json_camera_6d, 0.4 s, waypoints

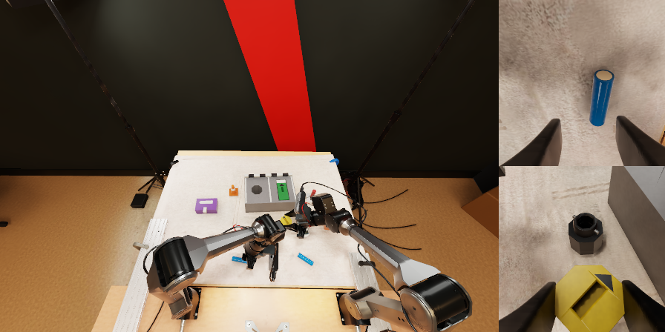R 154 227 810, -71 26 65, 27 -75 61, 46. L -14 339 772, -33 58 74, -11 76 -64, 39. Camera 876, -3 -63 -77
{"right": {"position": [0.154, 0.227, 0.810], "rotation": [-0.643, -0.611, -0.461, 0.274, -0.746, 0.607], "gripper": 0.046}, "left": {"position": [-0.014, 0.339, 0.772], "rotation": [0.938, 0.296, 0.181, -0.114, 0.756, -0.645], "gripper": 0.039}}

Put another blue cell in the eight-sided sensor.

{"right": {"position": [0.155, 0.226, 0.810], "rotation": [-0.643, -0.611, -0.461, 0.274, -0.746, 0.607], "gripper": 0.000}, "left": {"position": [0.004, 0.355, 0.761], "rotation": [0.904, 0.376, 0.202, -0.178, 0.763, -0.622], "gripper": 0.040}}
